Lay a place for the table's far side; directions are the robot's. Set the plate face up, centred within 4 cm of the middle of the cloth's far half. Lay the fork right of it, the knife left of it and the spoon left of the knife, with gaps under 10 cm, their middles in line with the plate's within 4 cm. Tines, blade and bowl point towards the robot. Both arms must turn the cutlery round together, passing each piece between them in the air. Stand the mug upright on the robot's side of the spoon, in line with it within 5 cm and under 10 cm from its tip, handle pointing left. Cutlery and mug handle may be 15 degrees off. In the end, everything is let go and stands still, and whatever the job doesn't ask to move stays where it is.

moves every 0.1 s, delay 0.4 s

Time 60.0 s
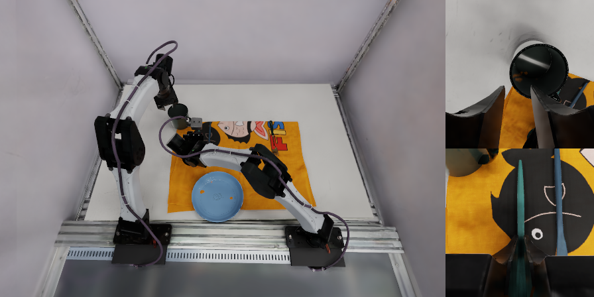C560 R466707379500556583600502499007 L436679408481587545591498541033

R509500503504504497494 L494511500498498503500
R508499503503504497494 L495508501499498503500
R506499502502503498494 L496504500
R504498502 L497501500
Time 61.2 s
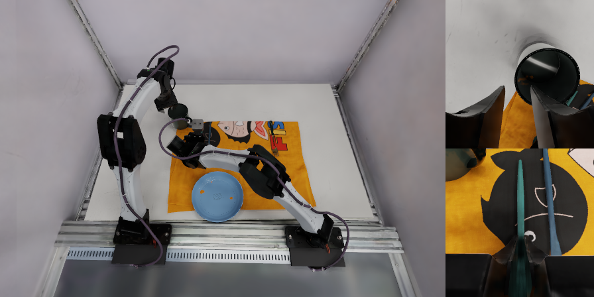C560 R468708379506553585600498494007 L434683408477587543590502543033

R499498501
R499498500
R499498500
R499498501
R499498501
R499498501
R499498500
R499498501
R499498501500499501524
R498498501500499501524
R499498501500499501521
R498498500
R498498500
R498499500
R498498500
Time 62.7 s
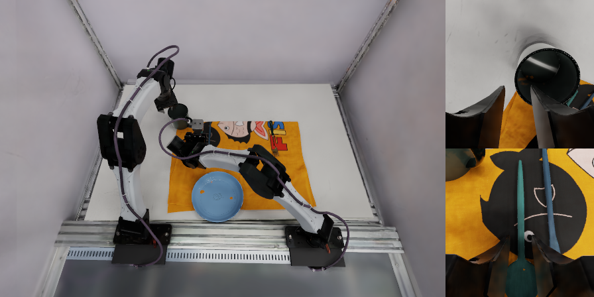C560 R469708379507553585600498494029 L434683408477587543590502543033

R498484500
R499470500
R500463500
R500457500
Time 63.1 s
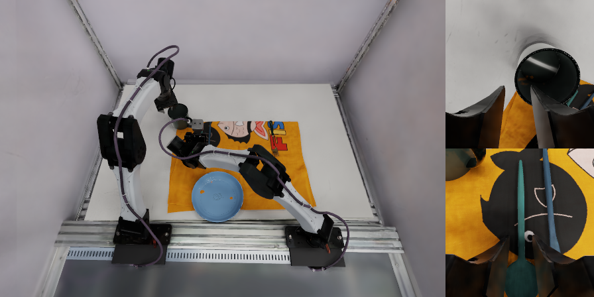C560 R468708379506553585600498494030 L434683408477587543590502543033

R502455499501499502500
R505457496500498503500
R509465493499496503500
R512474490497494502500
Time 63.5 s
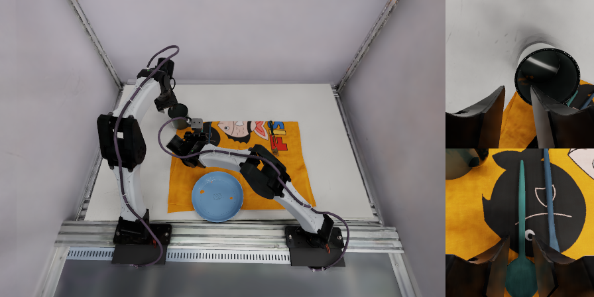C560 R468705379505554584600497495030 L434683408477587543590502543033

R515484488495492501500
R513488490495491503500
R514490490495490504500
R514488491495490505500
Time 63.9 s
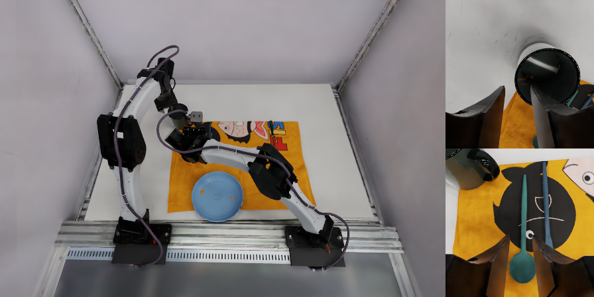C560 R468695378501555584600500498030 L434683408477587543590502543033

R513486490495489506500
R512486488495488507500
R513488486494486507500
R515490484493485508500
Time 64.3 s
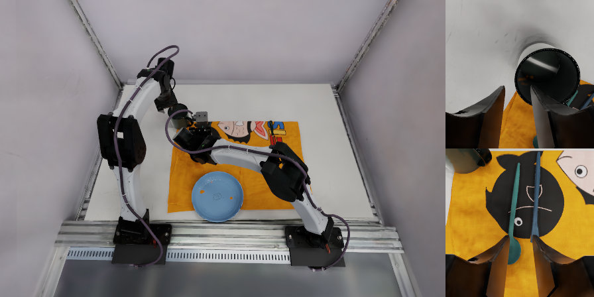C560 R474694373494560579600500507030 L434683408477587543590502543033

R516490482492484508500
R518491480491483509500
R519491476489480509500
R521492473488478510500
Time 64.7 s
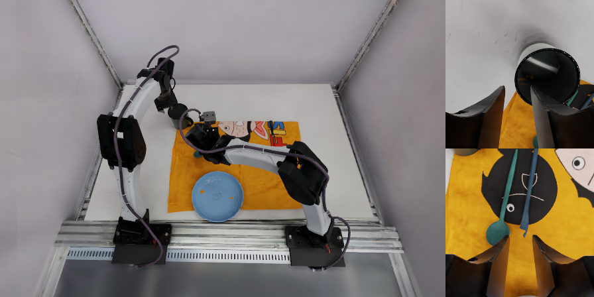C560 R479692369483566574598505518030 L434683408477587543590502543033

R523493470486477510500
R525493467485476510500
R525495464484475509500
R527499460483474508500
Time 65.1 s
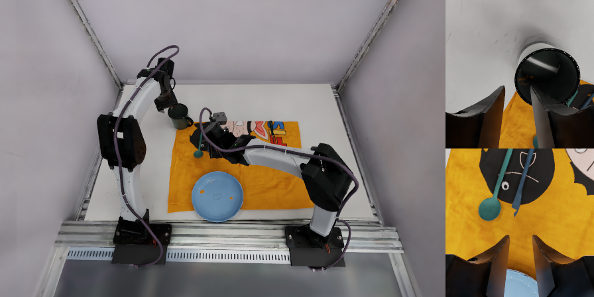C560 R488690363469572562594514531030 L434683408477587543590502543033

R528507458482474506500
R526511459482476505500
R519512465485480504500
R514514469487483504500
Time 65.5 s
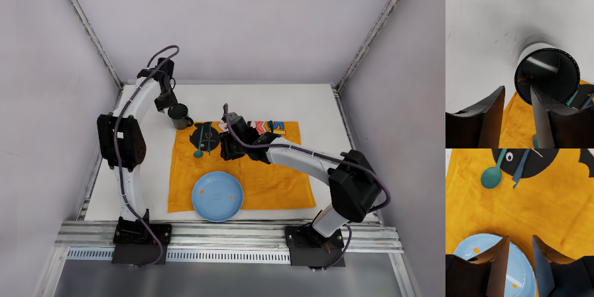C560 R497687356451575545585528545030 L434683408477587543590502543033

R510514473488485504500
R508513479490488504500
R505513484491490503500
R503515486492491502500
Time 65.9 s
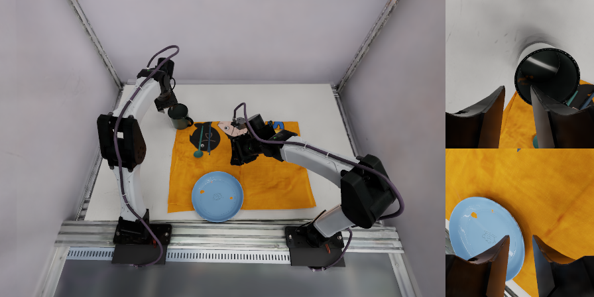C560 R505688349442577525574538555030 L434683408477587543590502543033

R502516487492493501500
R502518489492495500500
R502519490492496500500
R502517491493497500500
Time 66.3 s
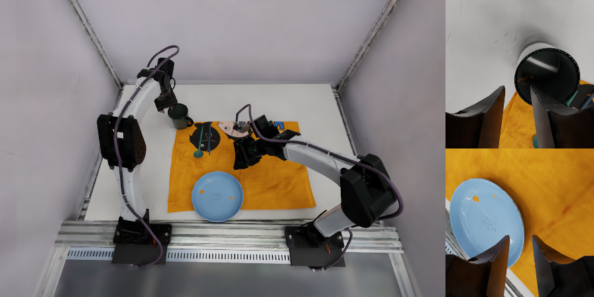C560 R507690345437576515567544560030 L434683408477587543590502543033

R502518491494497500500
R502518492495498500500
R501516493495498500500
R501514495496499500500
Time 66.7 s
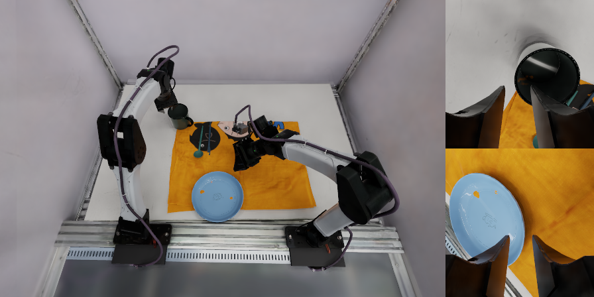C560 R507692344436576510564546561030 L434683408477587543590502543033

R500511496496499501500
R500509496496499501500
R500509496496499501500
R500509495496499501500
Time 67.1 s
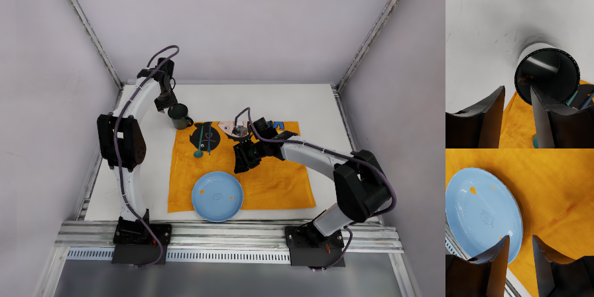C560 R508694343436577508564547561030 L434683408477587543590502543033

R500509496497499500500
R500506496
R499502499
R499499500
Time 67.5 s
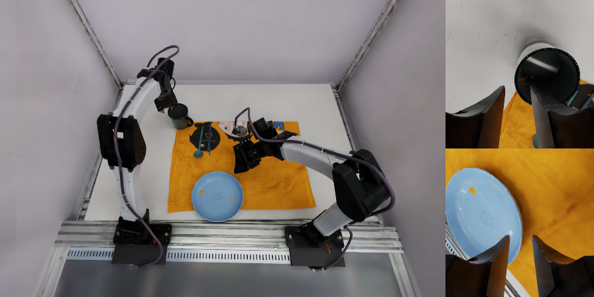C560 R507696343436576507564548561030 L434683408477587543590502543033

hold
hold
hold
R498505497 L499507500
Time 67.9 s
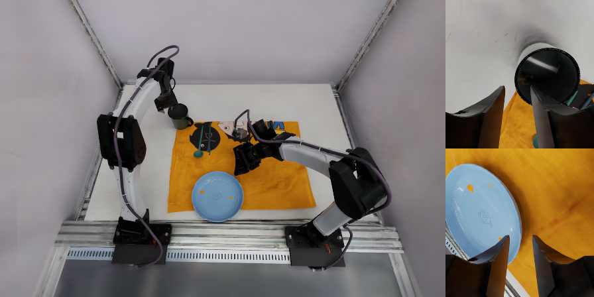C560 R508697342436577505563549560030 L434683408477587543590502543033

R497510495 L497515500
R495517492 L497523501500499499500
R493520491 L497524506503499499500
R490519492 L499518511505499499500
R490516494 L500515512506499499500
R492511499 L501506513506500499500
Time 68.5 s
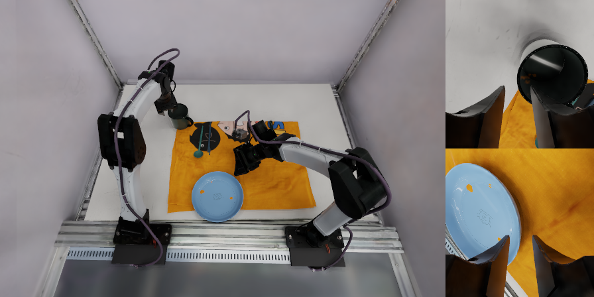C560 R508699342436576505563549560030 L433687406477589540590504543033

R494508501501503500500 L501502512505500499500
R495505502501503500500 L501499511505500499500
R497504501500503499500 L501499510504500499500
R498503500 L501499509504500499500
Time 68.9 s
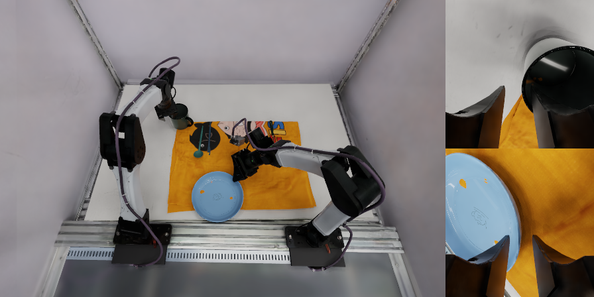C560 R506704338436576503562550561030 L432694405477589539590504544033

R498502500 L500499508503499500500
R499502500 L500500507
R499502500 L500500505
L500500504501500500466
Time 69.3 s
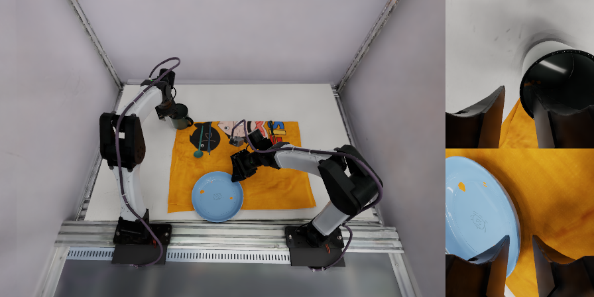C560 R505706339435576504561550561030 L433694406477588541590503544033

L500501503501500500466
L500501502500500500480
L499501500500500500495
L500501500
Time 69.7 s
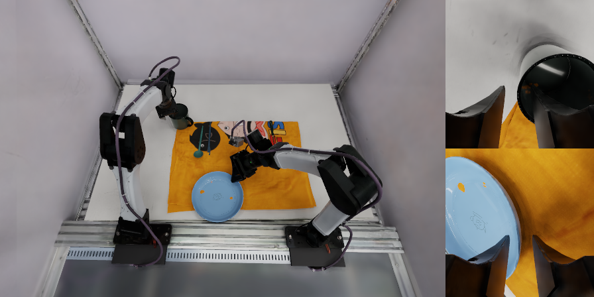C560 R505706338435576504562550560030 L433694407478588542590502544027

L499502500
L500501500
L500501500
R499499500501500501470 L499501500
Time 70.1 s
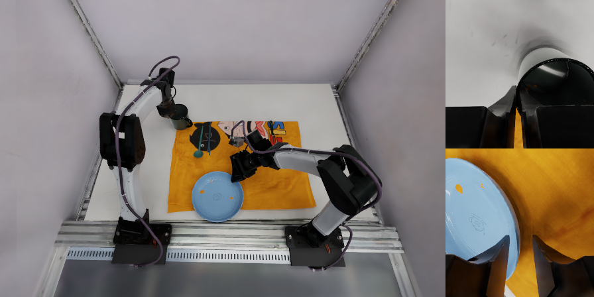C560 R505706339436577505564549559030 L433693408478587543590501544005

R499499500501500501470
R499499500500500501482
hold
hold
hold
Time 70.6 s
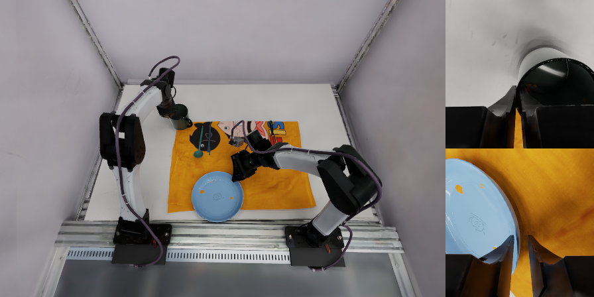C560 R505706339436577505564549559011 L433693408478587543590501544005

L500487500
L500472500
R501498500 L500465500
R501495500 L501460501
R501485500 L503461499500505500496
R501475500 L504464493499511501496
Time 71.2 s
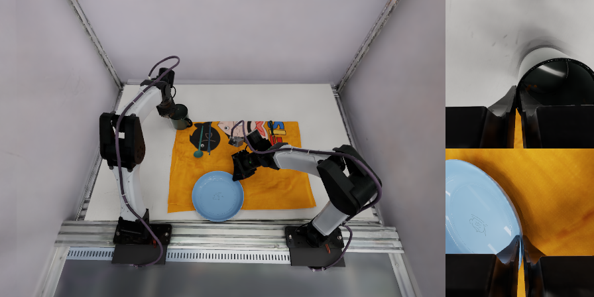C560 R504706339436576505563549559004 L433693407478588543590501544005

R501470500 L508467487498519501496
R499464502 L512466483499525500496
R501461510502503502497 L517463480501529499496
R505461515502507502497 L520460477503531499496
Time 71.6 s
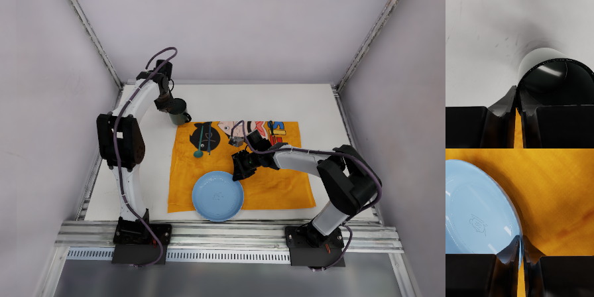C560 R505706338436577505564549559004 L432685409478587544590501544005

R512465522502512501497 L523463474503532498496
R517468528501517502497 L526469475504533498496
R520473532501520502497 L527476476503533498496
R520475534501522502497 L530479477504534498496
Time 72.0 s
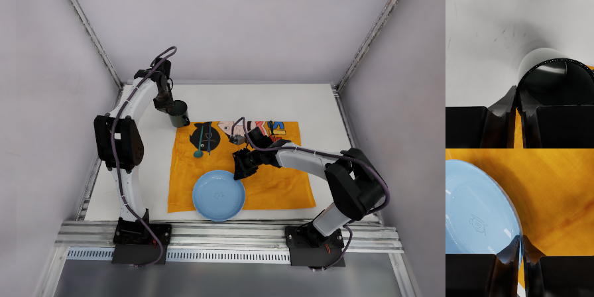C560 R506701338437578505565549558004 L434682405486589543597503526005

R520477536501523502497 L532479478504535497496
R520478537502523502497 L534479478505535497496
R520478538502524503497 L533479478505535496496
R519478540504524503497 L533480477506535496496
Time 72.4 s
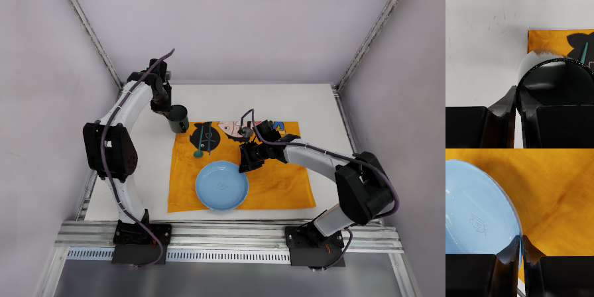C560 R511696345439578514573548548004 L436678397497590544600503501005

R519477542505524504497 L533481476505535496496
R518476544506524504497 L533482475505536496496
R516476541506522504497 L534482475504536496496
R513477538506519504497 L534483473503536495496
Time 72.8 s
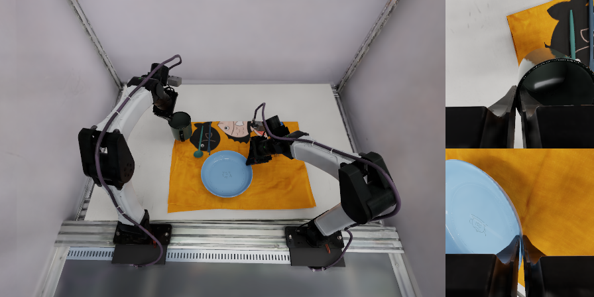C560 R519697352446580525583547530004 L442677391510590542596502473005

R510478536506517503497 L533484470502535495496
R510480535506516503497 L532486466501535496496
R510483534506516503497 L531487463500535496496
R511487534505516503497 L531487462500536496496
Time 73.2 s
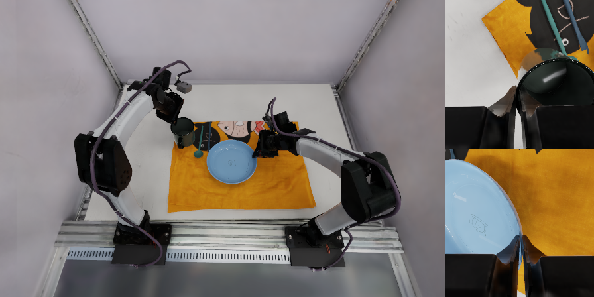C560 R527696361453580537588546510004 L449676385523589539583503444005

R512490533504516503497 L531487462499536496496
R512492533504516502497 L530488461499535496496
R511493533505516502497 L529489459498535496496
R509494532506515502497 L529489458498535495496
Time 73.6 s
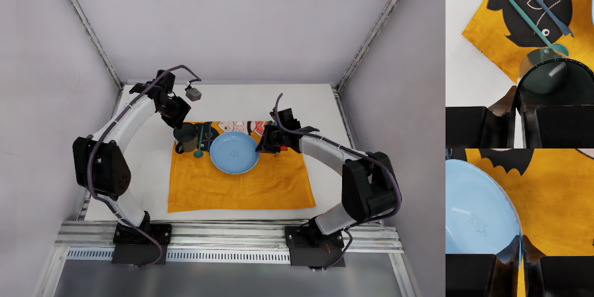C560 R530695367459580545589546499004 L455675379534589531564503423005

R508496531506515503497 L528489457497535495496
R508498530506515503497 L528490456497535495496
R507500525505513502497 L527492456496535496496
R505501520505510502497 L527494456496535496496
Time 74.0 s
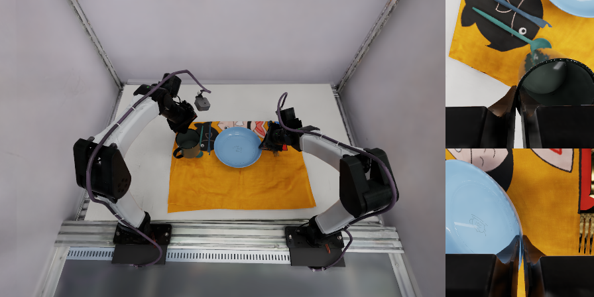C560 R534697371465580548588545488004 L460675373540589522543503410005

R504503515504508502497 L525497456496535496496
R504505512503507502497 L524501457495534496496
R503505510503505502497 L522507459494534496496
R503504510503504501497 L519512460493534497496
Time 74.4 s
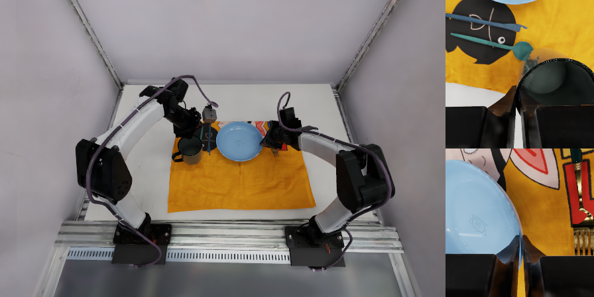C560 R536699376470579553586546480004 L466676366544589510515503401005

R502502509503504501497 L516519464492534497496
R502501510503503501497 L514524467491534498496
R502499508502503502497 L511520471491526498496
R501500508502503502497 L509517473491520498496
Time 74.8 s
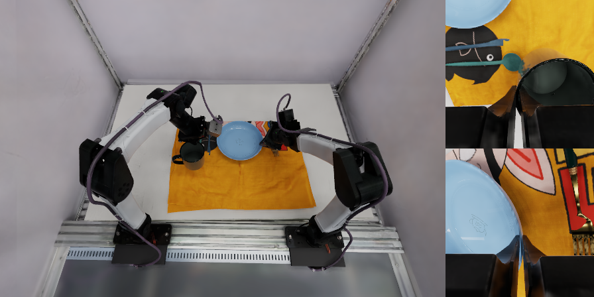C560 R536702377472579555585547477004 L471677360545589499486506401005

R501500507502503502497 L507514474491516497496
R502500507502503501497 L507511475491512497496
R502501507502502501497 L507512477491509497496
R502500507502502501497 L508510478491507497496
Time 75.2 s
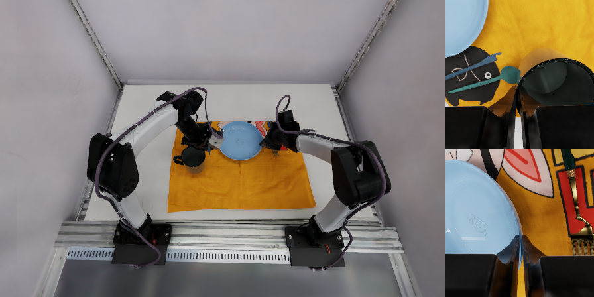C560 R536703378472578556585547477004 L474684357542590487460505409005

R502500507502502501497 L509507480492505497496
R502500507502502501497 L509506481492505497496
R502501507502502501497 L509507481492504497496
R502500507502502501497 L509506481492504497496
